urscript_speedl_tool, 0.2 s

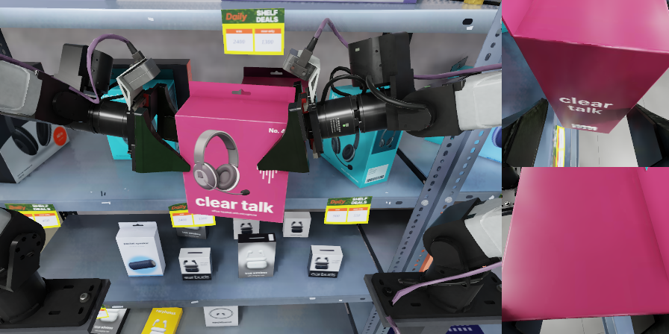R 32 243 425, -94 28 17, 18 1 98, 76. L -106 256 444, 98 17 -1, -1 0 -100, 85. Camera 424, 1 55 84, 100 -1 0

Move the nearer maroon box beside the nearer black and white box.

speedl(in_tool([0.000, 0.000, 0.000, 0.00, 0.00, 0.00]), a=5) # right
rq_move(154) # right
speedl(in_tool([0.005, -0.010, 0.013, -0.22, -0.01, 0.03]), a=5) # left
rq_move(0) # left
